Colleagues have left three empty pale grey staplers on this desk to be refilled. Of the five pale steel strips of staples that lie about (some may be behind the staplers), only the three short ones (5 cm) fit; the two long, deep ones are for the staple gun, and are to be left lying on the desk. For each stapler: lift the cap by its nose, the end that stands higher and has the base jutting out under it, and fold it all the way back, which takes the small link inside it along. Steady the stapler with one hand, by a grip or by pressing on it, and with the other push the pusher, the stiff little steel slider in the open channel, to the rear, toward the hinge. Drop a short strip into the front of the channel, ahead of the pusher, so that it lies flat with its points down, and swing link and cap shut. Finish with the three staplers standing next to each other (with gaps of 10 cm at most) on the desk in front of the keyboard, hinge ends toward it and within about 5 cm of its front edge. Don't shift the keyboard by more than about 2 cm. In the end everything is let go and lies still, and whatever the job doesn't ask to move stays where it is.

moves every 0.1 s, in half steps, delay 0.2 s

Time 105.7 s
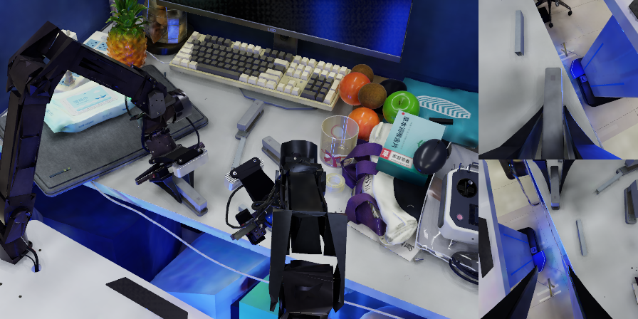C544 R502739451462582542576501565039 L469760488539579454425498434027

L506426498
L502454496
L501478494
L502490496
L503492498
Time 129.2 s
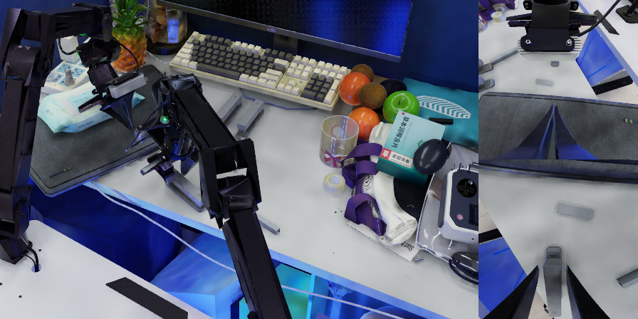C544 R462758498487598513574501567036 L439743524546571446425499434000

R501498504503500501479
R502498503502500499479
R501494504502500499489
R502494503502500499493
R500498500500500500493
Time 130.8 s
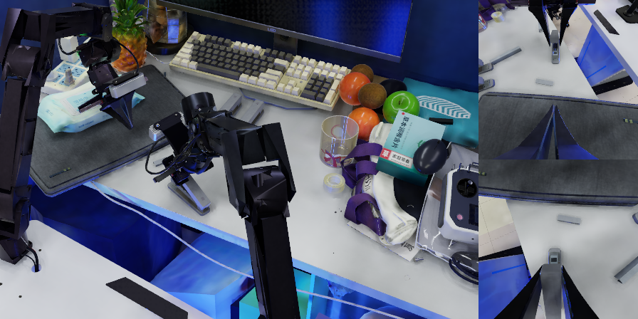C544 R465749495458579546575501566022 L439743524546571446425499434000

R502460503534498530504 L549516454505498504500
R504462502533498529500 L557518451507498503500
R501466502527500523490 L549516461
R498474504517500515490 L548514467503496501500
R495480508510498508490 L543512467
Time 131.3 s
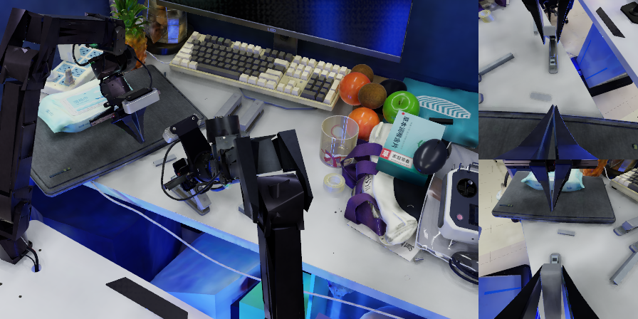C544 R466743494444556561575502566022 L447746513543574448424498435000

R494484506508498505504 L541510468503496501500
R494484506507498503500 L535510473
R494484506507498503490 L523506485
R494486506505498504490 L520506490
R496486505505498504504 L520504487501498497500
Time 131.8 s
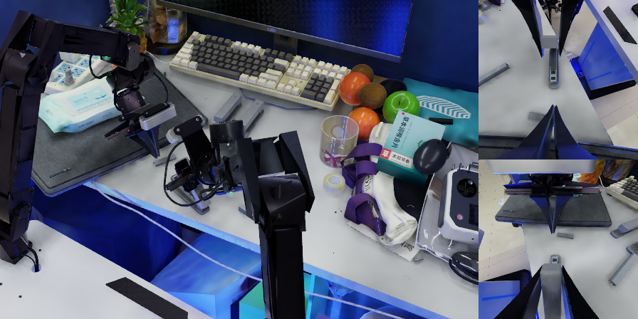C544 R467743494444554563575502566022 L454748506542576450425498434000

R497490502 L521504484
R498494501503498501490 L520502487
R500496500 L517504489499498498500
R500498500500500500504 L517504489
L518502488502498499500
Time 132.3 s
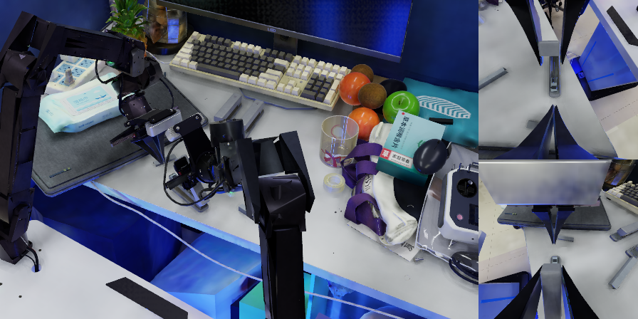C544 R466741494442552563574502567022 L457749503541577451425498434000

R501500502500500500490 L513502491
L509500496
R500500500500500500504 L504502499
L504502499
R500502500500500500490 L504502499
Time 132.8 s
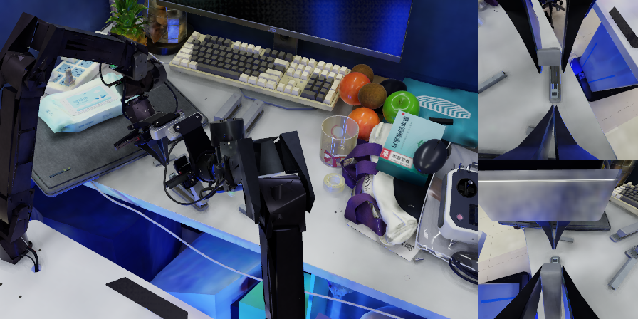C544 R466741494442551563574502567022 L459749502542577452425499434000

L504502499
R500502500500500500504
hold
R500502500500500500490
hold
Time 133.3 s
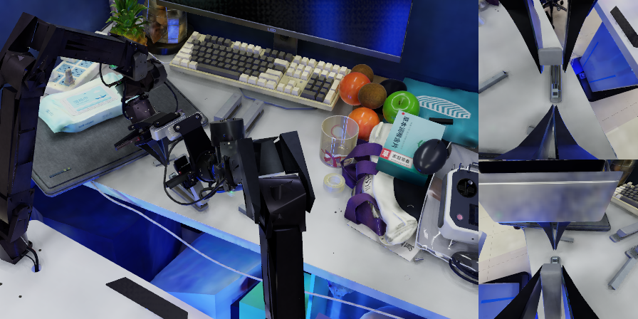C544 R466741494442551563574502567022 L459750502542577452426499433000

R500500500500500500504 L515510483
L529522467
R500502500499500498490 L525520476
L513512494
R500502500499500498507 L502510503
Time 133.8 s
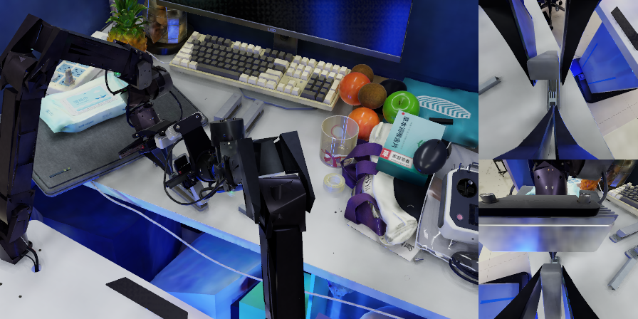C544 R466741494442551563574501567022 L462753497541577451425498434000

L501512502
R517490482 L499510503
R533480462496502498500 L498508501
R541478452495500496500 L499508503
R540488455494500494500 L498508504
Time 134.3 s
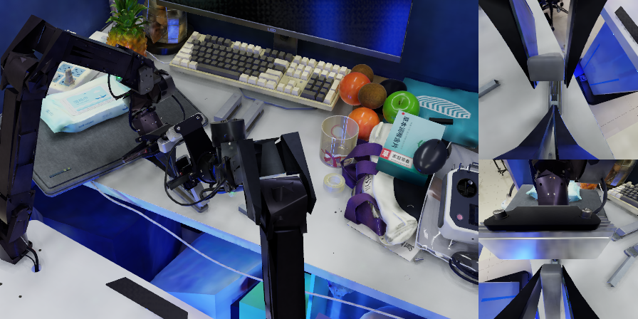C544 R468739491443552563575501567022 L463754497543576451426499433000

R541504452492500495500 L496508505
R541508452492500495500 L494508506
R542518451490500495500 L494508506
R541528449488500493500 L493508504
R539538451488500493500 L493508504
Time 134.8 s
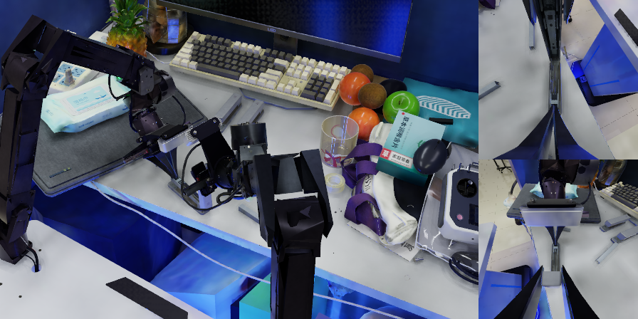C544 R477735482443554563574500567022 L464754497543575451426499433000

R541546452488500493500 L495506503
R539556453487502492500 L495506503
R537564454486502493500 L495506503
R532572458485502491500 L495506503
R530578462485504491500 L497504502
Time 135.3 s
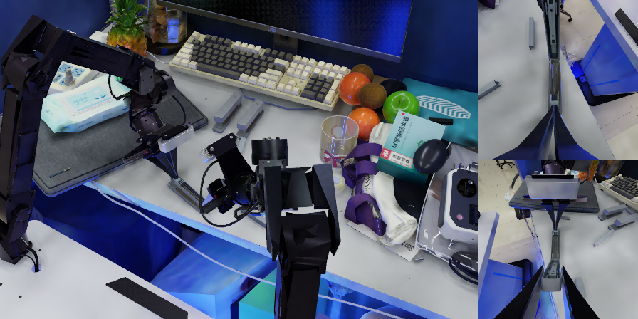C544 R485739474444555561574500568022 L463754497543576451426499433000

R525582465485504491500 L498504501
R522580471485502491500 L497504499
R516574480487502492500 L497504499
R509572485490502492500 L499504498
R507550488492502495490 L510504486
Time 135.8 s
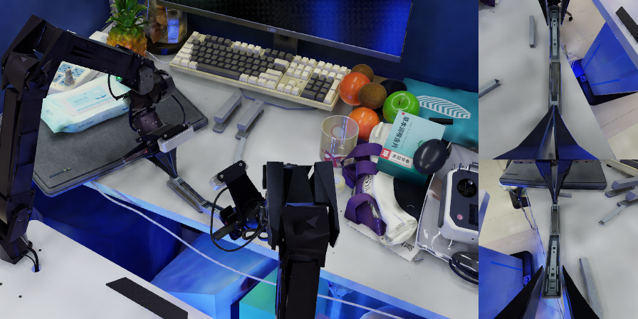C544 R490754469447562558574501567022 L463754497543576452426500433000

R505528490493502497490 L521506474
R505518490493502497490 L528506465
R505518490493502497490 L529506464
R505518490493502497490 L528506465
R505518490493502497490 L529506464
